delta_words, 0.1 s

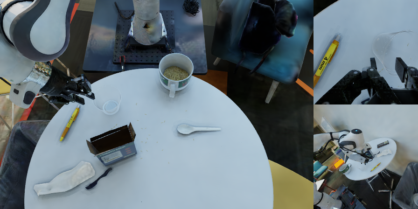R -220 628 338, 42 90 11, 87 -44 24, 35. Camera 725, 0 89 45, 100 0 0

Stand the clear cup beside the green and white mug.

R right 1 down 3 tipaway 0 open 1
